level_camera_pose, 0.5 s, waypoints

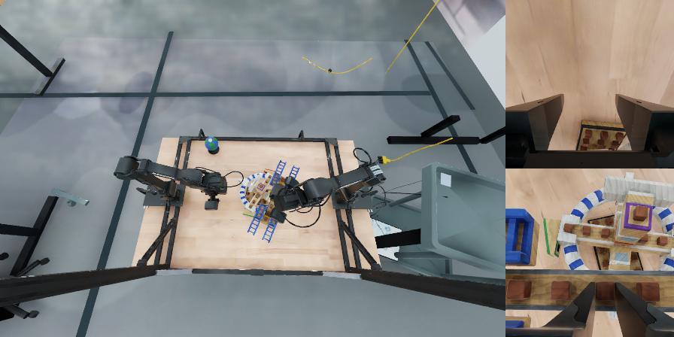R 99 816 221, -44 87 21, 43 0 90, 13. L -178 970 288, 26 97 0, 3 -1 100, 55. Camera 1046, 0 91 41, 100 0 0
R525704305456587521543500590013 L456743322526597500503499600055

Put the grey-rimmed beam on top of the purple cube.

R517701316457587526552500586000 L455743322526597500503499600055
